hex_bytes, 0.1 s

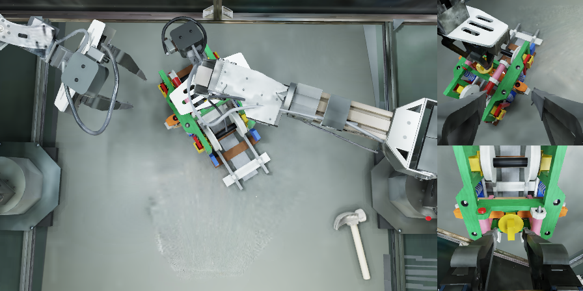R -19 701 201, -14 97 22, -86 0 -52, 35. L -147 603 175, 67 71 -21, -47 19 -86, 45. Camera 845, 1 99 13, 100 -1 0

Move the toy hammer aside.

82C7EB7BB80D81A80A77F80080080080080080051C
